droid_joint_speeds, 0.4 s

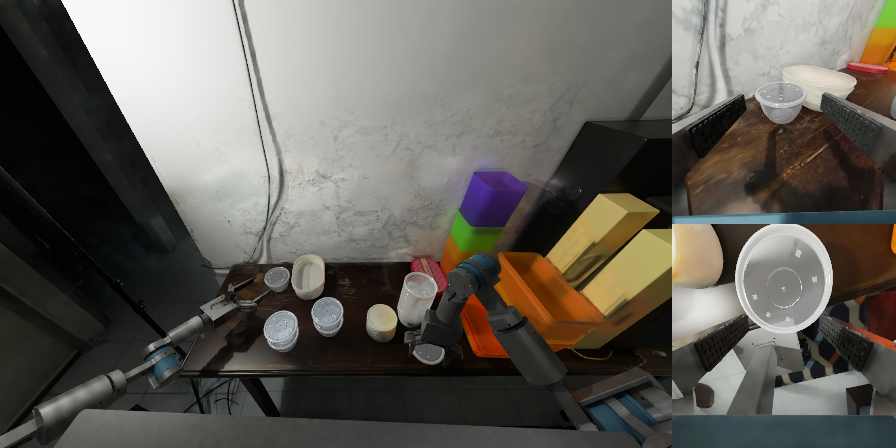R joints 135 -74 -122 -89 38 119 50, 362 -244 67, -1 -1 -100, -27 -96 1, 88. L joints -85 -55 125 -81 -3 -19 -23, 605 326 88, 80 -54 -25, -56 -83 0, 91. Torso joints 138. Base. Camera 49 -2 813, 80 5 -60, 4 -100 -2

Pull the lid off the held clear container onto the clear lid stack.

[0.32, -0.59, -0.13, 0.39, -0.18, 0.09, 0.24, 0.21, 0.00, 0.00, 0.00, 0.00, 0.00, 0.00, 0.00, 0.00, 0.000, 0.000, 0.000, -0.003]
